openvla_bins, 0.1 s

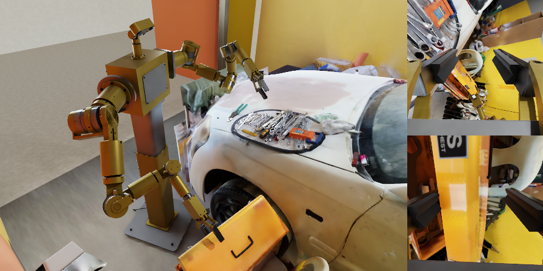R 60 462 1068, 57 82 -8, 40 -36 -84, 85. L 330 -222 1296, 36 83 -43, -12 -42 -90, 58. Camera 787, 0 -83 -56

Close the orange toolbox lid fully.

125 131 135 123 130 124 237 128 128 128 128 128 128 167
